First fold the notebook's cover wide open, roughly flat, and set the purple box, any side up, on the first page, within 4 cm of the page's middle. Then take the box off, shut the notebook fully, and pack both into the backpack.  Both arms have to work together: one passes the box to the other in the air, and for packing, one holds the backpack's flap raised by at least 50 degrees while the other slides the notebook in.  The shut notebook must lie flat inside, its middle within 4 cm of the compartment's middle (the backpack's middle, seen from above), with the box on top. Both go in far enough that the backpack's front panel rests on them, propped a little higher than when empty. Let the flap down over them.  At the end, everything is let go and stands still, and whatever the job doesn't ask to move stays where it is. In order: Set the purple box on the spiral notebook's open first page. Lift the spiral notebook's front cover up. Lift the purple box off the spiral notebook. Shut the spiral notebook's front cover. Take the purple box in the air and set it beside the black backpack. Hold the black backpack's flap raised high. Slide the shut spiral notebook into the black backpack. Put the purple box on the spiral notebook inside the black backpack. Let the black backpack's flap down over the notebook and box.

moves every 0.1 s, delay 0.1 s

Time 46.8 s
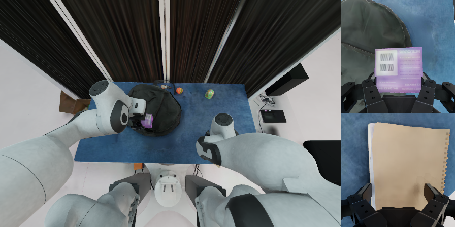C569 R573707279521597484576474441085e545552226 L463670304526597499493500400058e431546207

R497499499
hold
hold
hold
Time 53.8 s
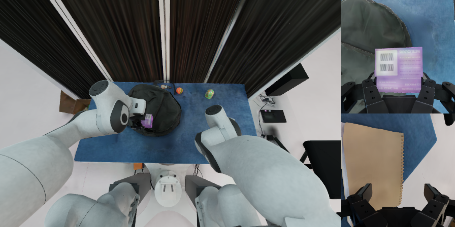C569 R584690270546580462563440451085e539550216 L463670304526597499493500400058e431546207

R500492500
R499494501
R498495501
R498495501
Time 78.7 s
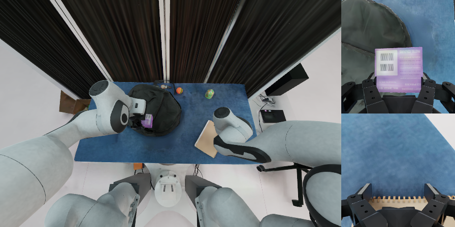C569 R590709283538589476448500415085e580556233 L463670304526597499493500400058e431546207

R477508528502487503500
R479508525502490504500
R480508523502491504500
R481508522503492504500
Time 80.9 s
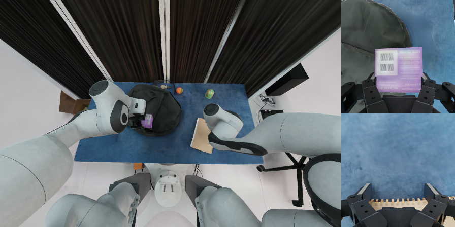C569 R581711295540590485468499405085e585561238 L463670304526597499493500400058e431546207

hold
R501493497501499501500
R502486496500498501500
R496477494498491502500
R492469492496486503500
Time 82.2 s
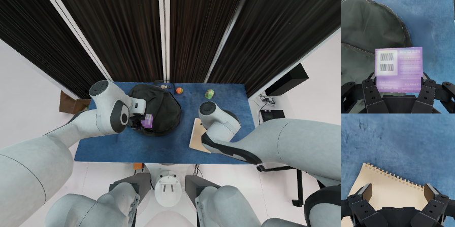C569 R568699296535593492516486402085e575553229 L463670304526597499493500400058e431546207

R488497489491476504500e491495491
R487497490491476504500e494496492
R487499489490476504500
R486501489489475505500
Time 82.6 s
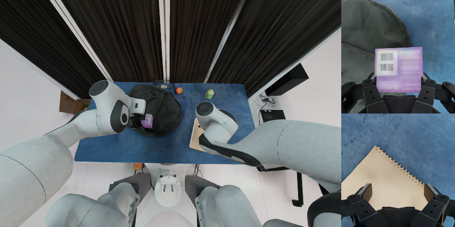C569 R563698297533594495542480411085e575553228 L463670304526597499493500400058e431546207

R485504489489475506500
R485505489488476506500
R486507490488476506500
R486507492488475506500
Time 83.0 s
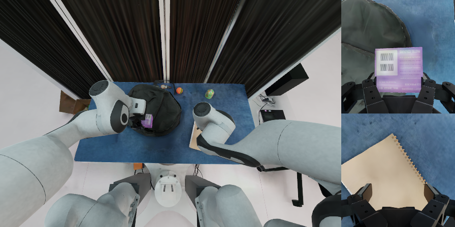C569 R558698297530595496564476427085e577553228 L463670304526597499493500400058e431546207

R491506494491482504500
R492505496492483503500
R492505497493483503500
R492505497493483502500
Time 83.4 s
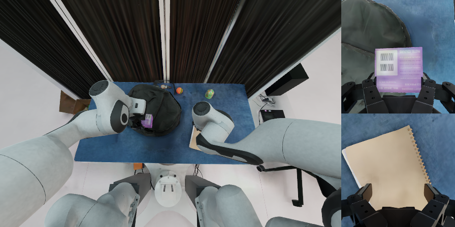C569 R554699297526596494578475443085e582555230 L463670304526597499493500400058e431546207

R493506497493483502500
R493506497493484502500e515510510
R494506497493484502500
R496506496493486501500
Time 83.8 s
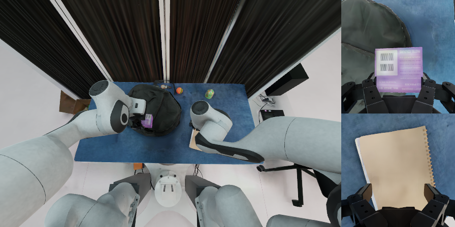C569 R550699297524597494587475457085e585558232 L463670304526597499493500400058e431546207

R498506495495490501500
R501506495496494500500
R503505495497496499500
R505504495497497498500
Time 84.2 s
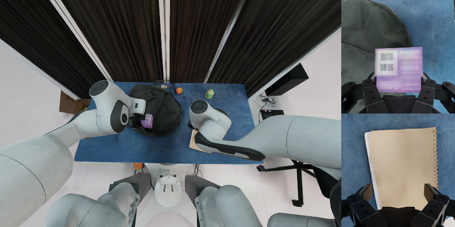C569 R548700298522597493591477465085e588559233 L463670304526597499493500400058e431546207

R505504495497497498500
R505504495498497498500
R505504495498497498500
R505504495498497498500
R505504495497497498500
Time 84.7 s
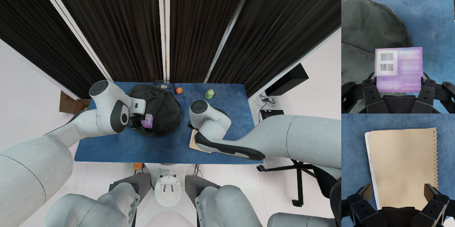C569 R548700298523597493591476465085e588560234 L463670304526597499493500400058e431546207

R505504495497497498500
R505504495497497498500
R504504495498498499500
R504504494498498499500
R504503495
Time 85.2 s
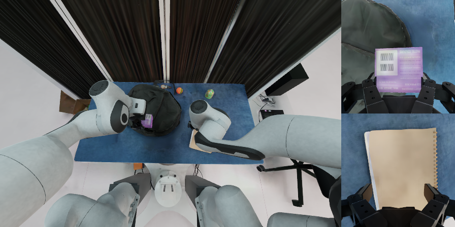C569 R549700298523597492591476466085e588560234 L463670304526597499493500400058e431546207

R503503495
R503503495
R503503495
R503503495
R503503495
R502502495
R502502496
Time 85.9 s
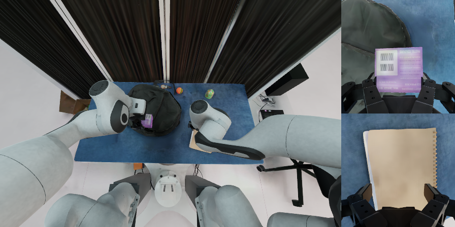C569 R549701297523597492591475467085e588560234 L463670304526597499493500400058e431546207

R501501497
R501501497
R501500498
R500500498
R494505499499496499500
R488510500499493499500
R487514500500493499500
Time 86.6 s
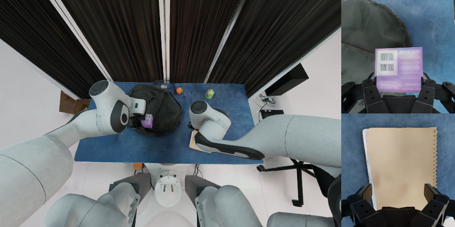C569 R549701297524597492592474469085e588560235 L463670304526597499493500400058e431546207

R488515502500495500500
R492512503
R495508504
R498504505
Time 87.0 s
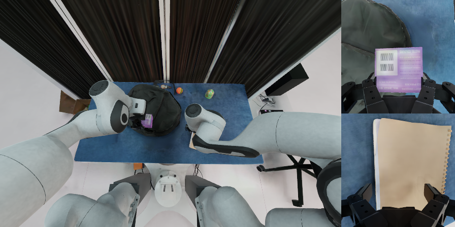C569 R546706296526596492593473477085e588562239 L463670304526597499493500400058e431546207

R499501505501503501500
R501500505502503500500
R503499504
R506498502
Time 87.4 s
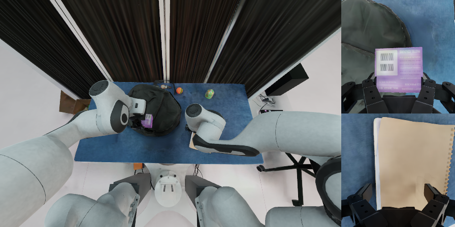C569 R546707296525596492594474476085e589563240 L463670304526597499493500400058e431546207

R509497501
R512496500
R514495499
R515494497
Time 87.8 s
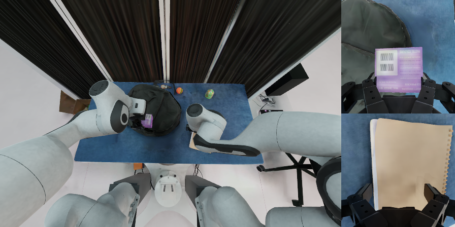C569 R548707296525596492593474475085e589563240 L463670304526597499493500400058e431546207

R515493496
R515491496
R516490495
R517488495501499497500
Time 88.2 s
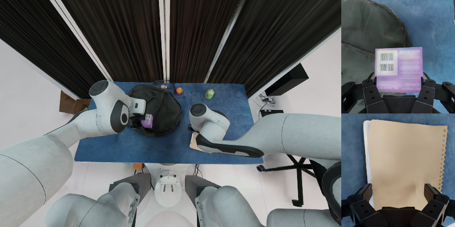C569 R551706296524597491593475474085e591563238 L463670304526597499493500400058e431546207

R517486494501499494500e487485482
R517482494500500490500
R516479494499500487500
R516477494498500485500
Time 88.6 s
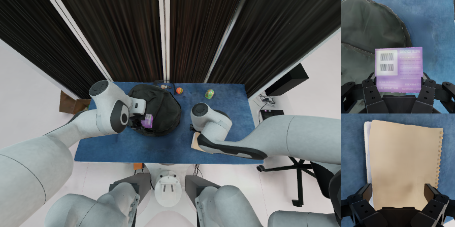C569 R553704295527596491593472476085e591562236 L463670304526597499493500400058e431546207

R515475495497502483500
R515473496497502482500
R514471497497502480500
R513470497497502481500
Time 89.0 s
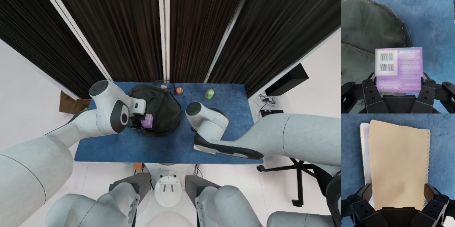C569 R557699294542590487588456479085e586560235 L463670304526597499493500400058e431546207

R514470496497503481500
R515472495498503484500
R517475495499504487500
R519477494500504490500
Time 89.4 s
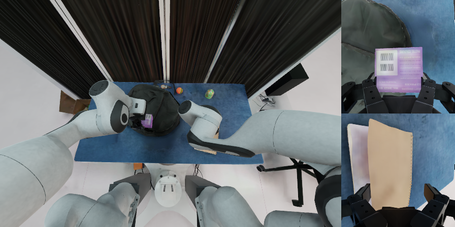C569 R560693293554583485581444482085e581558236 L463670304526597499493500400058e431546207

R520478492500504491500
R515481493500503494500
R510485493500502496500
R506489492500502497500
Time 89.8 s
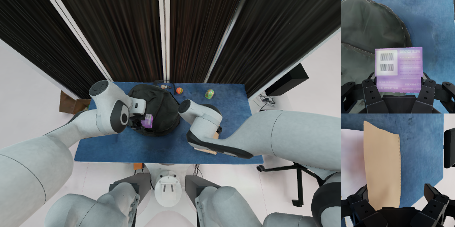C569 R565690293559579484577439480085e578556234 L463670304526597499493500400058e431546207

R504492491499502498500e487492489
R503494491e488493490
R503494491
R503494491
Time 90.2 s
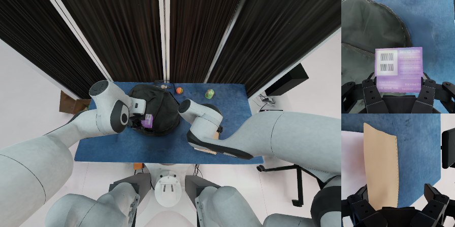C569 R565689294560579485576438480085e577555233 L463670304526597499493500400058e431546207

R503494491
R502494491
R502495491
R502495491
R502495491
R502495491
R502494491
R503494493
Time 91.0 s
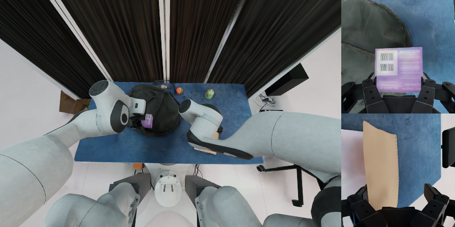C569 R565689293559579484576438480085e577555233 L463670304526597499493500400058e431546207

R504495496
R503496498
R502497498
R501498498
